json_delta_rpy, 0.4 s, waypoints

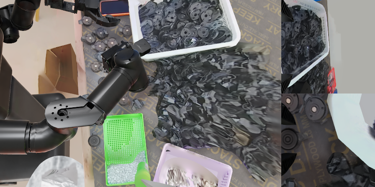R 443 35 13, 0 0 -100, 54 -84 0, 56. L 475 228 209, 95 -14 -26, -14 -99 0, 94. Camera 482 -417 1071, 3 35 -93, 100 -7 0

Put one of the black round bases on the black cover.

{"right": {"position": {"x": -1.4, "y": 0.3, "z": 13.1}, "rotation": {"roll": 0.2, "pitch": 0.0, "yaw": 0.1}, "grip": 0.61}}
